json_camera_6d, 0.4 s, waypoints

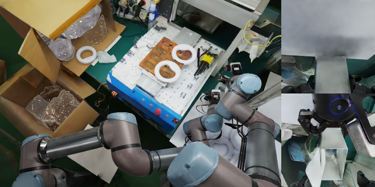R 475 -52 926, 26 -6 97, -87 -46 20, 88. L 461 15 1030, 43 -42 80, -86 -47 21, 64. Camera 994, 0 -41 -91
{"right": {"position": [0.475, -0.052, 0.926], "rotation": [-0.430, 0.887, 0.165, -0.866, -0.458, 0.202], "gripper": 0.088}, "left": {"position": [0.461, 0.015, 1.030], "rotation": [-0.290, 0.774, 0.563, -0.856, -0.473, 0.209], "gripper": 0.064}}

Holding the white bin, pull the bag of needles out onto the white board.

{"right": {"position": [0.479, -0.052, 0.951], "rotation": [-0.422, 0.892, 0.163, -0.872, -0.448, 0.197], "gripper": 0.088}, "left": {"position": [0.461, 0.014, 1.030], "rotation": [-0.290, 0.773, 0.564, -0.856, -0.473, 0.209], "gripper": 0.024}}
